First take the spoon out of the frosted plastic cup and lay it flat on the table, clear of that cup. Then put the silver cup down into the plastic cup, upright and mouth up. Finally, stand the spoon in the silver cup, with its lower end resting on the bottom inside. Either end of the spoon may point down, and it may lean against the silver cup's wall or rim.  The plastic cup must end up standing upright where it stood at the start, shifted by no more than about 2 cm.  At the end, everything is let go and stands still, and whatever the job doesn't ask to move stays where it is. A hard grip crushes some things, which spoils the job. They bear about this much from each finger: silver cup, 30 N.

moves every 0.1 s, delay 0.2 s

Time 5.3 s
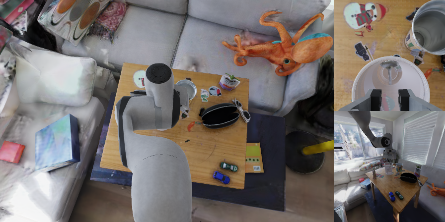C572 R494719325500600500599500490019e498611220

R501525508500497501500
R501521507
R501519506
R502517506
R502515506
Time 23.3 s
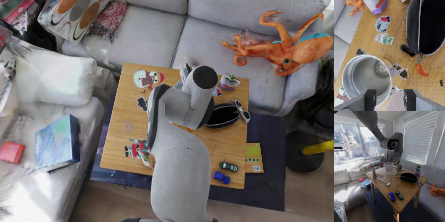C572 R521718335495599516527517405032e501614224

hold
hold
hold
hold
R499509500
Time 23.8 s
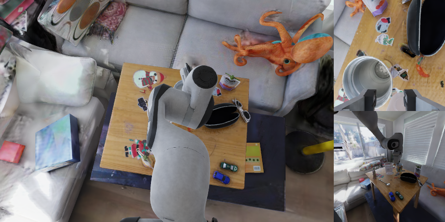C572 R522718335496599517527517405032e501614224

R499517500
R499522501
R499519501
R498517502
R497513503
R496510504
R496509505
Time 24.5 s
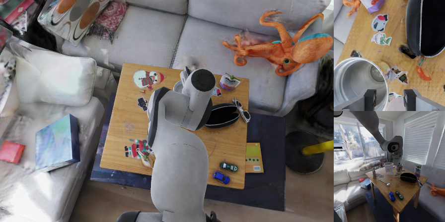C572 R523724334497599516527516405032e501616226

R496510504
R497510504
R497511504
R497508504
R497505503
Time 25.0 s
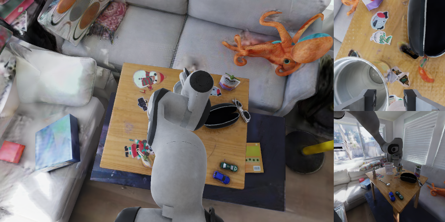C572 R522728335497599515528516405032e501618228

R497502503
R497500503
R497500502
R497500502
R498501501
hold
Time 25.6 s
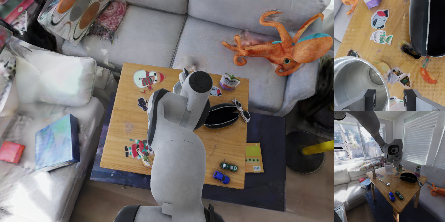C572 R522729336497599516528516405032e501619229

hold
hold
hold
hold
hold
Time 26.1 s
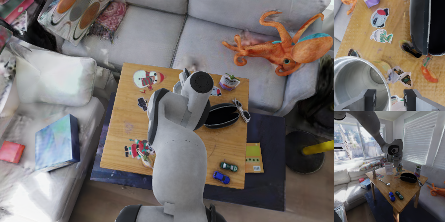C572 R522729336495599516526517405032e502619229

hold
R500500500500499500474
R500500500500500500474
R500500500500500500490
hold
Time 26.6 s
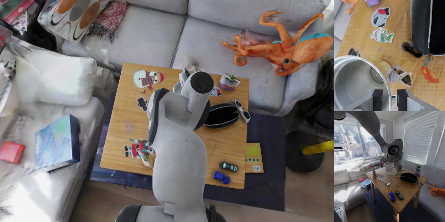C572 R522729336495599517527517405005e502619229

hold
hold
R500479500
R500458500
R500435499
R500417494
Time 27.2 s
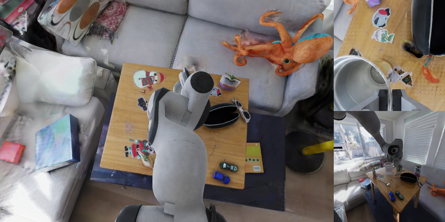C572 R522727337495598518527518406005e502618227

R499408489
R499431486497501498500
R498435483497501497500
R485449470496501496500
R473454457496502496500
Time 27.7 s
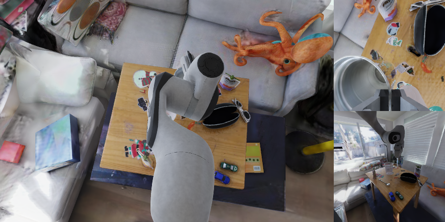C572 R521700339492598520528522406003e501609219

R465468448496502496500
R463481442496502497500
R468492441496502497500
R478498448497502497500
R484499455498502496500
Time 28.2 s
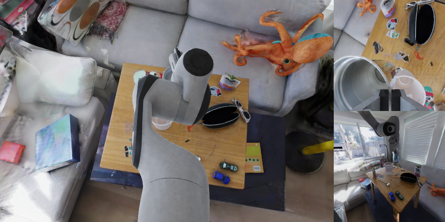C572 R508689329491598518528520406003e498602208

R488499462499502496500
R489498466499502496500
R490498470499502496500
R492497472499502496500
R493497475500502496500
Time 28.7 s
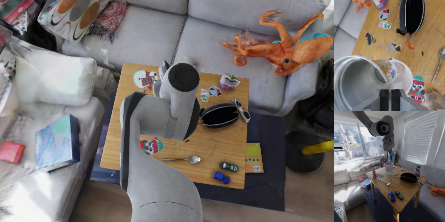C572 R502689320492598517528518406003e497598201

R494497476500501496500
R495497477500501497500
R495497477500501497500
R496497478500502497500
R497497480500502496500
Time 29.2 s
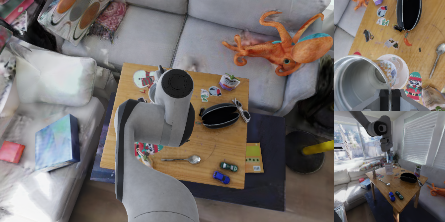C572 R499689317492598517528518406003e497596198

R499497482500502496500
R500497484500502496500
R501497485500502497500
R502497485500502497500
R502497485500501497500
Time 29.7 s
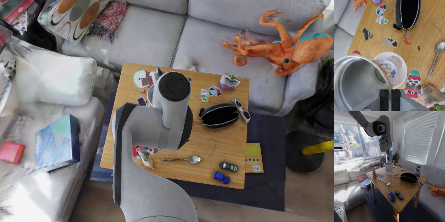C572 R498689316492598517528518406003e497595196

R501497486500501497500
R500497490
R500498494
R501500498
R502501501
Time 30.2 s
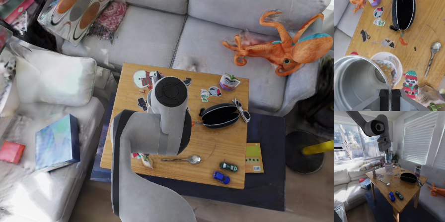C572 R498688312495598517527518405003e497594193

R503502503
R502502504
R501502504
R500502504
R499502504
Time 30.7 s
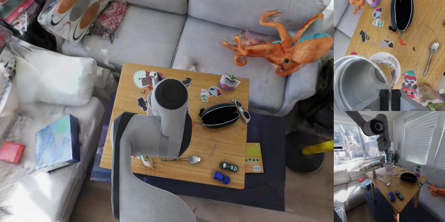C572 R498688311495598517527518405003e497594192

R500502504
R500502504
R501502504
R501501503
R500500503
R500499503
R500499502
hold
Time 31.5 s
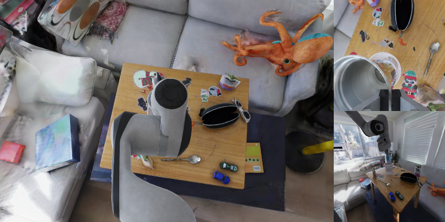C572 R498689312495598517527518405003e497594193

hold
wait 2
R500514499
R500529500
R500538500
R499547500
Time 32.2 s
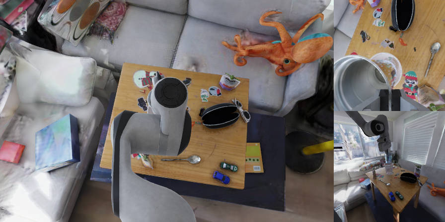C572 R498690312496598517527517405003e497595195

R498551499
R497548498
R496538497502500503500
R495530497502501504500
R495524496502501504500
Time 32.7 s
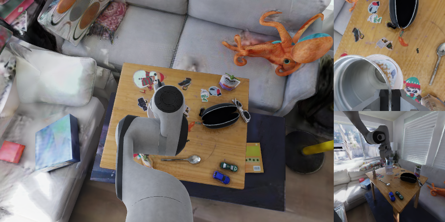C572 R499708314498599516528516405003e495599203

R496520496502501504500
R497517496502501504500
R497515495502501503500
R498512495501501503500
R497511495501501503500
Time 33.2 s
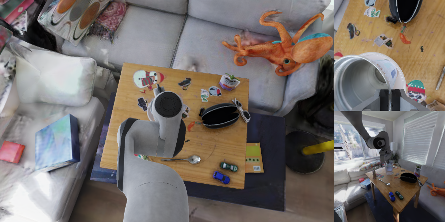C572 R499716314498599517528517406003e495601208

R497510495501501504500
R497510496502501504500
R498510496502501504500
R499508495501501503500
R499505495501501503500
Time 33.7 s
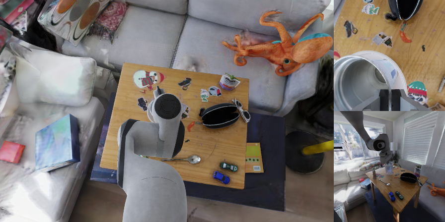C572 R498719314497599517529517406003e494603210

R499502495501501503500
R499500496502501503500
R499500496502501503500
R499500495502501503500
R499501495501501503500
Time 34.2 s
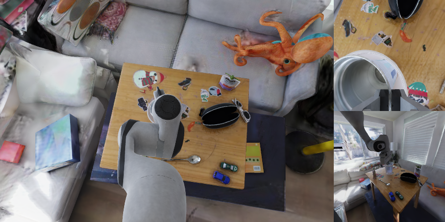C572 R498720314497599517529517406003e494603211

R500500495
R500498496
R499497497
R499497497
R499497497
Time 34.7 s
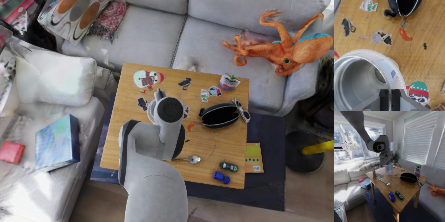C572 R498721313495598518527519406003e495603211

R499497498
R500497499
hold
hold
hold
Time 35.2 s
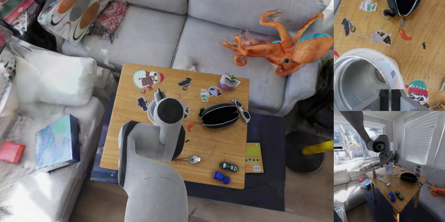C572 R498720313495598518527519406003e495603210

hold
hold
R500501500500500500513
R500501500500500500513
R500501500500500500509
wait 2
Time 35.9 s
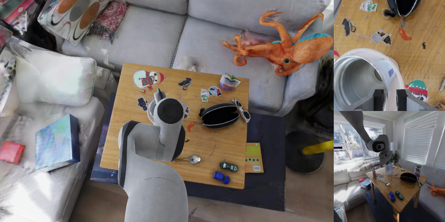C572 R498720313495598518527519406014e495602210

hold
R510488490499501501500
R521475479498501503500
R531476469497502506500
R536480461495503509500
R537488458494504510500
